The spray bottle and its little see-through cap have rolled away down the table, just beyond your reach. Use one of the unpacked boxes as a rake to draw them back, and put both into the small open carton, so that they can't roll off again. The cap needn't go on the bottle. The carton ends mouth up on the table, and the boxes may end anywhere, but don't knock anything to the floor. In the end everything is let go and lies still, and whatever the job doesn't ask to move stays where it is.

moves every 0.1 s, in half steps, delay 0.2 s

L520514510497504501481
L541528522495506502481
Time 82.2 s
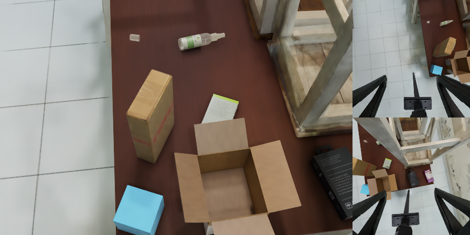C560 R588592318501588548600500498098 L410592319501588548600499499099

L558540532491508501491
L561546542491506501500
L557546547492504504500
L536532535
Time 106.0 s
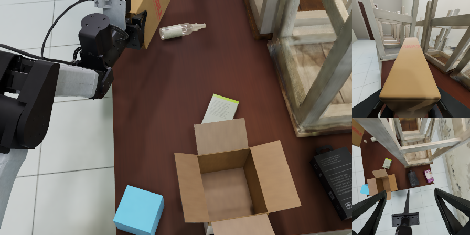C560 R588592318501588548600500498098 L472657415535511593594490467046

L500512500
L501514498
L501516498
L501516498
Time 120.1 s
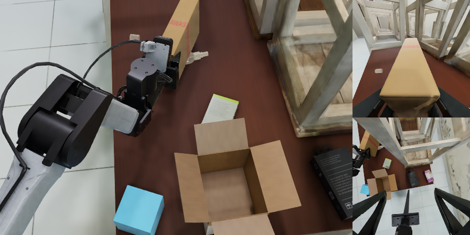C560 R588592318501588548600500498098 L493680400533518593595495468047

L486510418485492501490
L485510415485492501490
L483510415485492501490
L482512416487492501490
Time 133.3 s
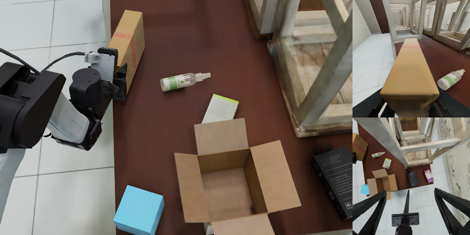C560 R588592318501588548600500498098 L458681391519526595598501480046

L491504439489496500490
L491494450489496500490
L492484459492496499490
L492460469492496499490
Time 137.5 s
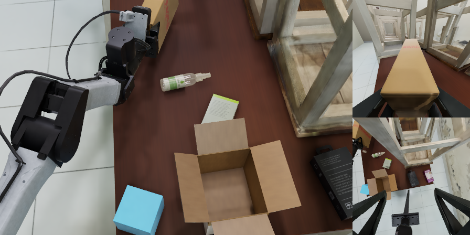C560 R588592318501588548600500498098 L479678425529513595596498471046

L516526504505510504490
L516516504507510503490
L514518503505510504490
L513522500505508504490
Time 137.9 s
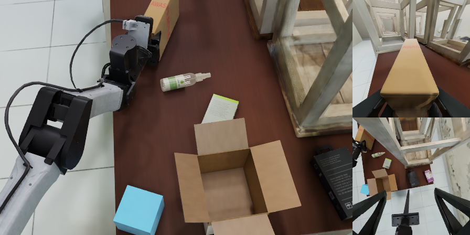C560 R588592318501588548600500498098 L479684425530514594595498470046

L513526500502508505490
L513528499502508505490
L511528498502508505490
L511520498502508505490
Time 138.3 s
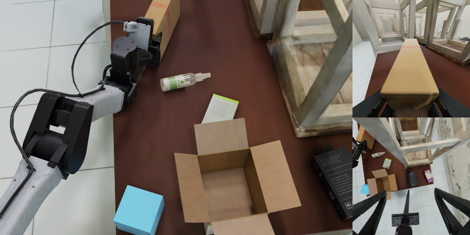C560 R588592318501588548600500498098 L480686426530514594595498470046

L511512498502508505490
L511506498505508504490
L511506498505508504490
L511506498505508504490
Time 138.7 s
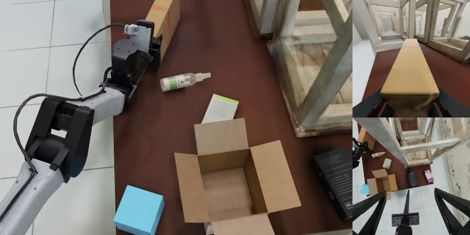C560 R588592318501588548600500498098 L480688426530515594595498470046

L512506496505508504490
L510506495503508503490
L508506496501506503490
L505500498
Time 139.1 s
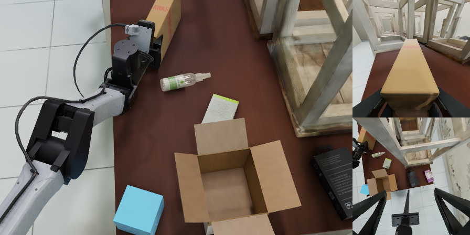C560 R588592318501588548600500498098 L480689426531514594595499468046

hold
hold
hold
hold
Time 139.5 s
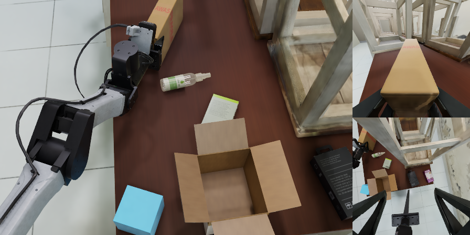C560 R588592318501588548600500498098 L481689425533514593594500467046

hold
hold
L499496502500498500529
L499494504503498499529
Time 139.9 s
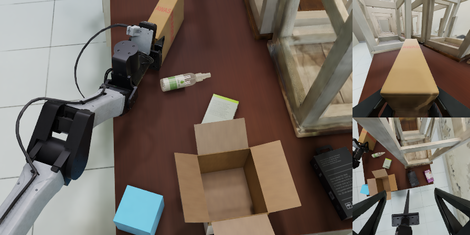C560 R588592318501588548600500498098 L481689425534514593594500466046

L497482501503498499525
L495484496
L492496482490498503500
L488480476486496503500
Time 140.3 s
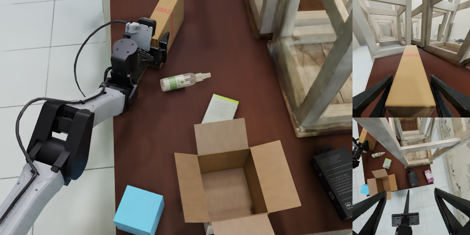C560 R588592318501588548600500498098 L482685426534508594594500466074

L486450469489496502500
L483428466491494501500
L474442460483492504500
L464472453472488507500
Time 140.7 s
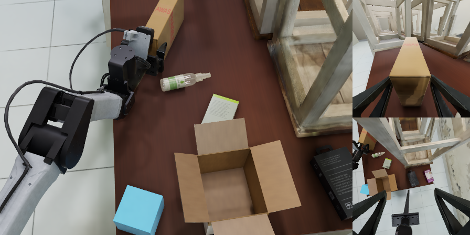C560 R588592318501588548600500498098 L479686419534516593594500466074

L452518457458486510500
L443554464448482513500
L437578470441480514500
L429592467434478516500
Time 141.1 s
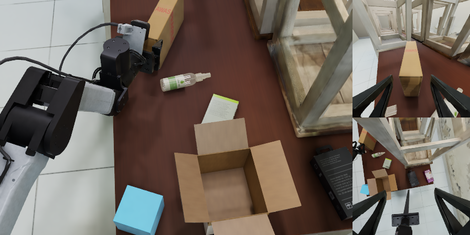C560 R588592318501588548600500498098 L477679414532524592594500467074

L435580469444480513500
L432572470444480513500
L434560471448480513500
L440552471451480512500
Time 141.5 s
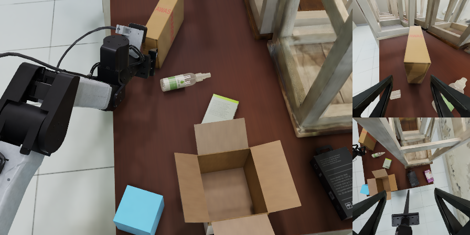C560 R588592318501588548600500498098 L472688411527542587596499471074

L450530479460482509500
L452516484467484509500
L454512485469484508500
L454512485469484508500
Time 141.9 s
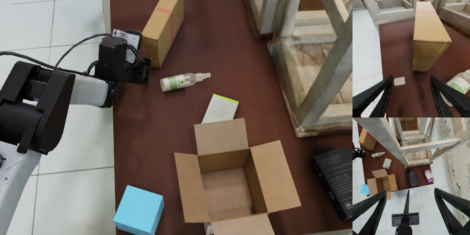C560 R588592318501588548600500498098 L468695409522555581597499474074

L452512484469484508500
L453514483469484508500
L455518479469484508500
L457518478471484508500
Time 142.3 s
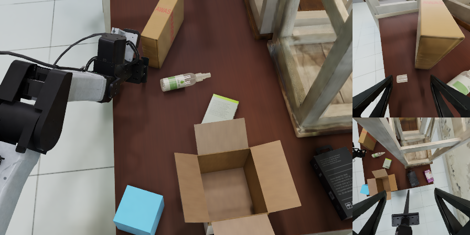C560 R588592318501588548600500498098 L466696409520560577597499476074

L460516476474486507500
L463514478476486506500
L465512479478488507500
L466508481481488506500
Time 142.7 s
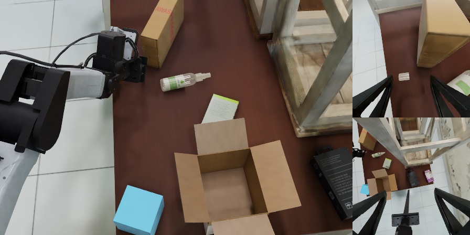C560 R588592318501588548600500498098 L465697409518564575597499477074

L466506483481488506500
L470504484483488504500
L478502485485492505500
L490502488490496505500
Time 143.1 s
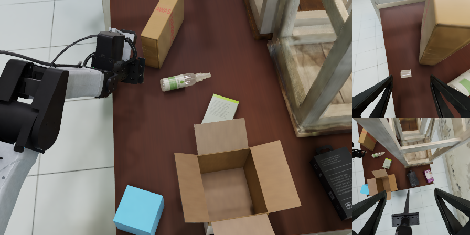C560 R588592318501588548600500498098 L463698408515566573598499480074

L499510487490500503500
L500514487493500502500
L502514490
L504510495
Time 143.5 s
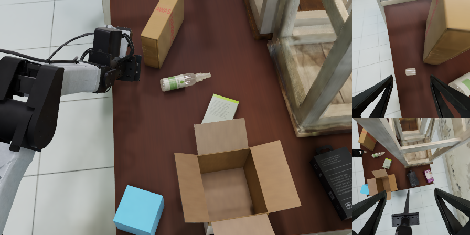C560 R588592318501588548600500498098 L460697407512570571599500484074

L503506497
L503506497
L503506499
L501504498
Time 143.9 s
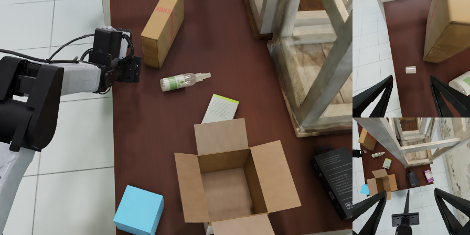C560 R588592318501588548600500498098 L460698407512570570599500484074

L501504498
L501506498
L501506498
L501504498
L500504500
L500504500
L500504500
L500504500
L501504498
L500514504500500500482
L501524509500498500482
L500538517500496500491
L499558519
L495584507493494502500
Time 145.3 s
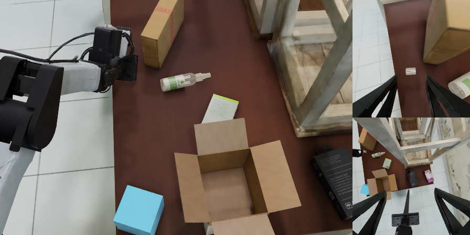C560 R588592318501588548600500498098 L461695410512568573599499484057

L493590489488494504500
L491586484486494503500
L492572488488494504500
L494564493490496503500
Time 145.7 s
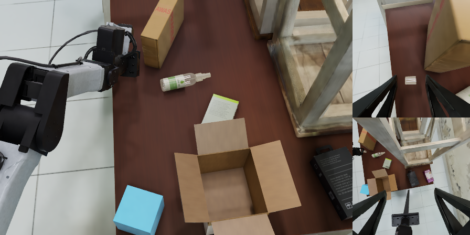C560 R588592318501588548600500498098 L461700413511567574599499486057

L493566491489496502500
L492572486486496503500
L491578484485496505500
L490578481485496505500
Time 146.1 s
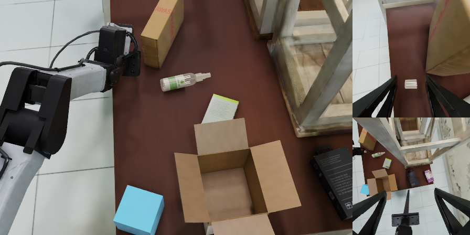C560 R588592318501588548600500498098 L461701415510565575599498488057

L491572478485496505500
L492566476486496503500
L492558476488498504500
L493556478488498504500
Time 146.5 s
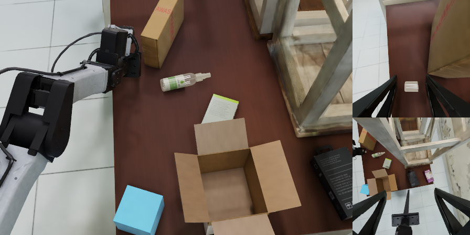C560 R588592318501588548600500498098 L461704416509566574599499489057

L493556478488500504500
L493556478488500504500
L494552476488500504500
L496536482490500503500
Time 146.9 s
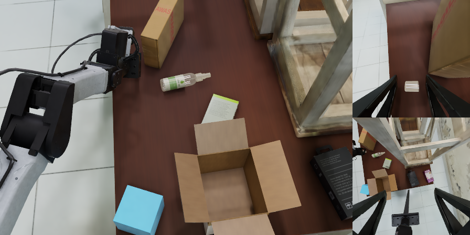C560 R588592318501588548600500498098 L461706415509567574599499489057

L498514493
hold
L501494503
L501494503
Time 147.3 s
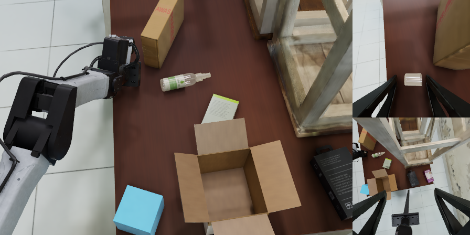C560 R588592318501588548600500498098 L460711413507571570599500489057

L501496503
L501496503
L501496503
L501496503
L501496503
L501496503
L501496503
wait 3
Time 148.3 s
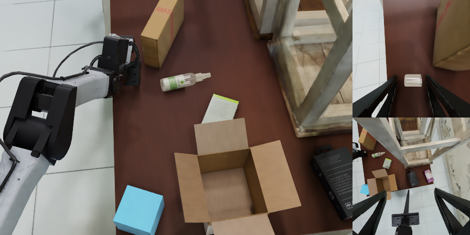C560 R588592318501588548600500498098 L460711413508570571599500489057

hold
L500500500500500500495
L500500500500500500495
L501500498500500500490
L500500500500500500490
L500500500500500500490
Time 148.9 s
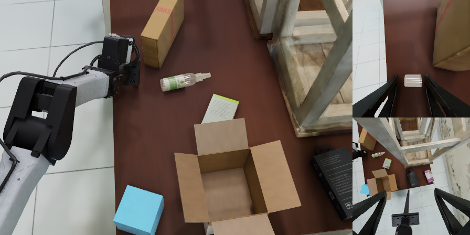C560 R588592318501588548600500498098 L460711413508570571599500489048

L500500500500500500490
L500500500500500500490
L500500500500500500490
L500500500500500500490
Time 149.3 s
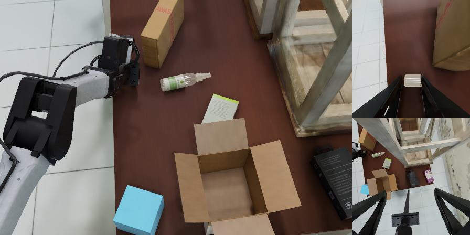C560 R588592318501588548600500498098 L460711413508570571599500489033

L500500500500500500490
L500500500500500500490
L500500500500500500495
L500500500500500500495
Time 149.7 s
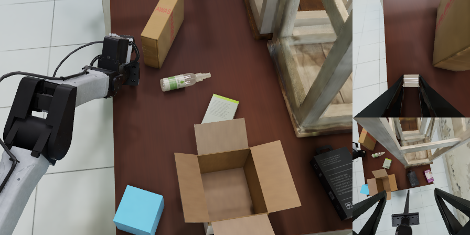C560 R588592318501588548600500498098 L460711413508570571599500489028

L500500500500500500495
L500500500500500500505
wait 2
L500466500503502499500
L502432501504506500500
L499390487504512501500
L497346480504516501500
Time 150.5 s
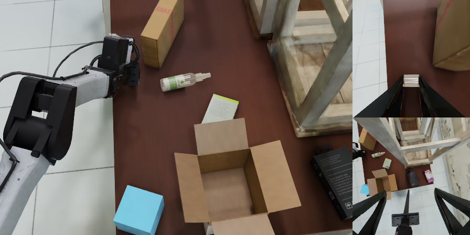C560 R588592318501588548600500498098 L460711413508570571599500489028

L503350499509516499500
L511326506514520497500
L508330490510524497500
L512344451501530503500
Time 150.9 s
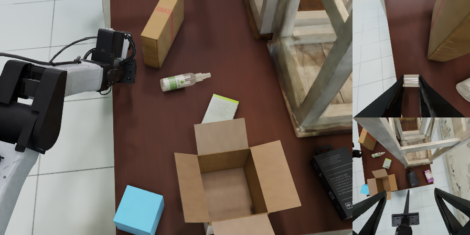C560 R588592318501588548600500498098 L460695409509571570599501485028

L520340439499536504500
L535364434501538503500
L550392429501538503500
L557426423497538503500
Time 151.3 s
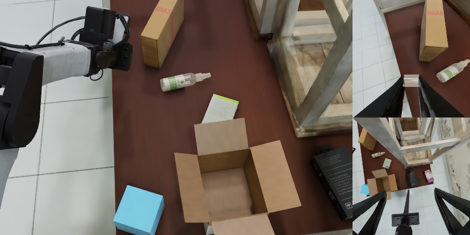C560 R588592318501588548600500498098 L461676402516572567597503474028

L550454435495532502500
L555464433496530500500
L556462431497530501500
L561458422499532502500
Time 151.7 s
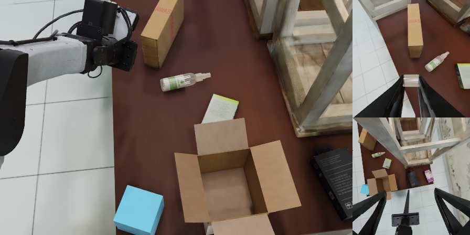C560 R588592318501588548600500498098 L467670394522574564593504463028

L554450441503528499500
L557450440503530497500
L555454437503530499500
L561460427503532499500
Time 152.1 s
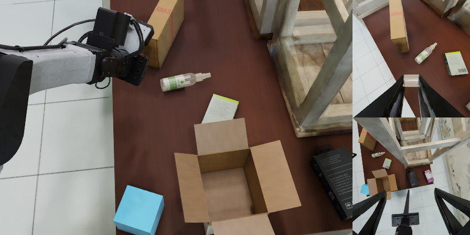C560 R588592318501588548600500498098 L476671383528577558588504452028

L554458441503528499500
L557458438503528497500
L556458436503528497500
L558460425501530498500
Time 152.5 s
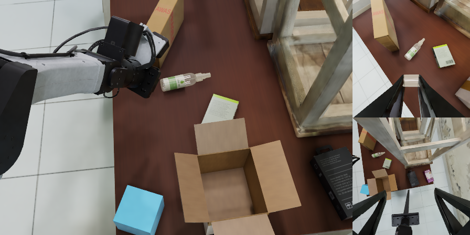C560 R588592318501588548600500498098 L483671375532578553582505444028

L552458440501528496500
L553458437501528496500
L552462430499528497500
L556466418498530499500
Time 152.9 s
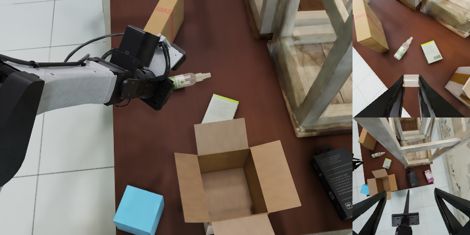C560 R588592318501588548600500498098 L491670366537579549576505435028

L549466433499528497500
L547466430498528499500
L546468428498528499500
L552468419496530499500
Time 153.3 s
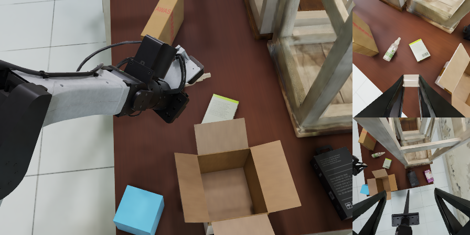C560 R588592318501588548600500498098 L501669356541580543567505426028

L541468430496526499500
L546468428496528499500
L545468425496528499500
L552466419496530499500
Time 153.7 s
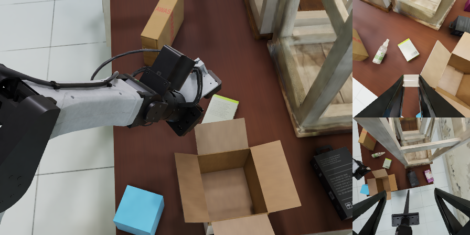C560 R588592318501588548600500498098 L508669347544582537559504420028

L542462433497526497500
L545460431497528497500
L549458433497528497500
L558456425498530495500
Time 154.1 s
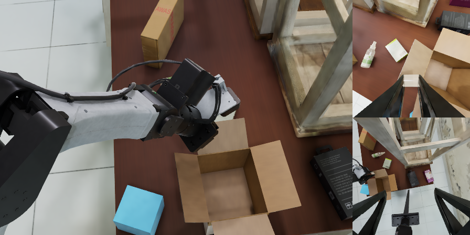C560 R588592318501588548600500498098 L516670337546584530550504414028

L550452440500526494500
L555450439500528494500
L554452441498528495500
L557450440498528495500
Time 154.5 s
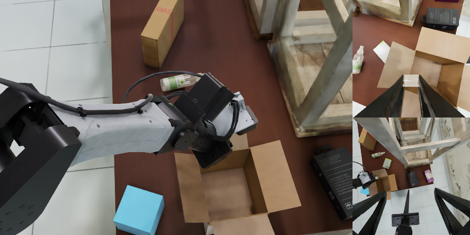C560 R588592318501588548600500498098 L523670327547585523541503409028

L551458442498526495500
L535484447494526498500
L522502459494524500500
L514512469494522500500
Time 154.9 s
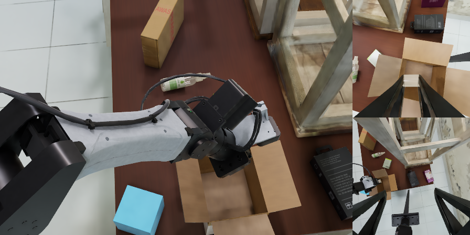C560 R588592318501588548600500498098 L531666320550584519531503405028

L512520473494520500500
L510524474493520502500
L512522473494518500500
L514516473494518498500
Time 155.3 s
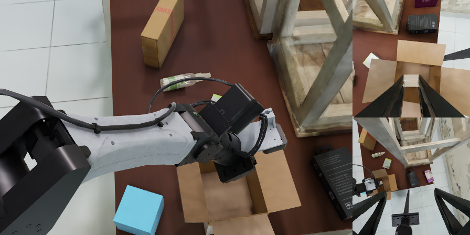C560 R588592318501588548600500498098 L532668319550585516526502404028

L514514473494518498500
L515514476494518498500
L514510480494516498500
L511504483497514497500
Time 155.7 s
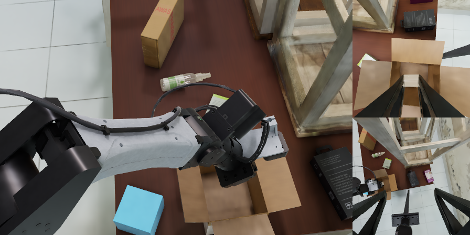C560 R588592318501588548600500498098 L533671317550586513522502403028

L508500484497512497500
L506500483495510496500
L506500485495510496500
L506500485495510496500
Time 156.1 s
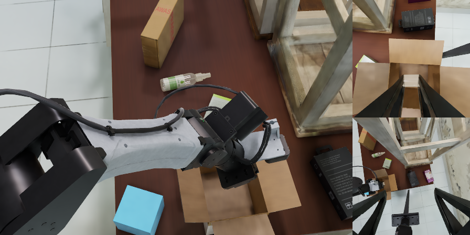C560 R588592318501588548600500498098 L534671317550586512521502402028

L505500487496508499500
L503502491498506499500
L500502494
hold
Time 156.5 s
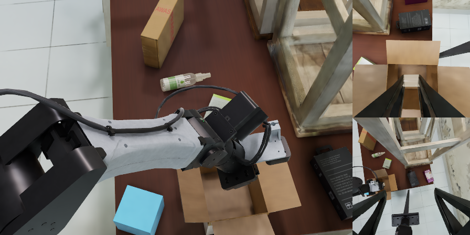C560 R588592318501588548600500498098 L535671315552585509517500402028

hold
hold
hold
L501522503
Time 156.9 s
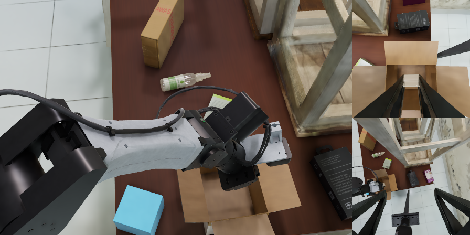C560 R588592318501588548600500498098 L535671315552585509516500401028

L505544504
L505568504500502500500
L510578508
L512578509504500495500
L512578509505500493500
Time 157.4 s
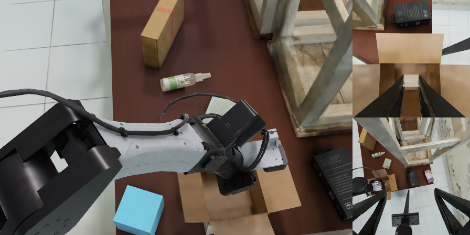C560 R588592318501588548600500498098 L534681314549587506516498401028

L510574508505500493500
L508568507505500493500
L508556507505500493500
L508532507505500493500
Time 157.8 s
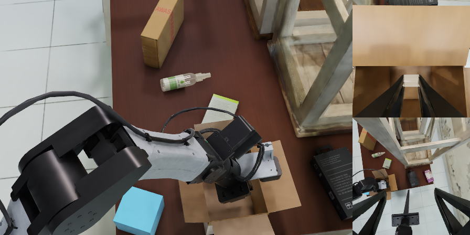C560 R588592318501588548600500498098 L535694314549587506515498401028

L508524507505500493500
L508518507505500493500
L506522507505500493500
L504524506
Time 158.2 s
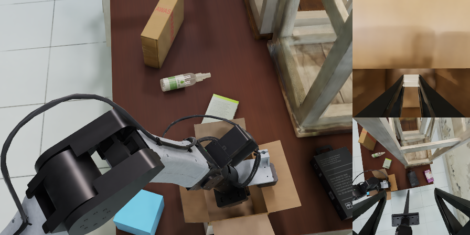C560 R588592318501588548600500498098 L535699315550586507515499401028

L504522506
L504518506
L506516507
L506516507
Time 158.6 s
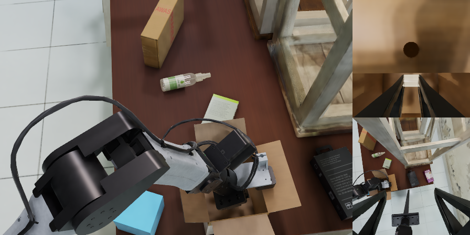C560 R588592318501588548600500498098 L535703314550586507515499401028

L508510507
L508504507502498494500
L510496508502498494500
L509494510502498494500
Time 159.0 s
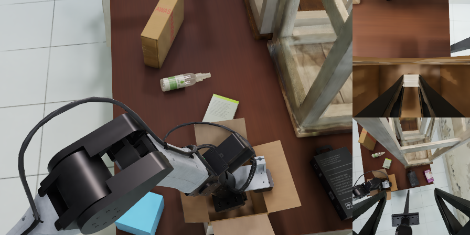C560 R588592318501588548600500498098 L534706314550587506515499401028

L509494510504498495500
L509494510504498495500
L507496509
L506498507
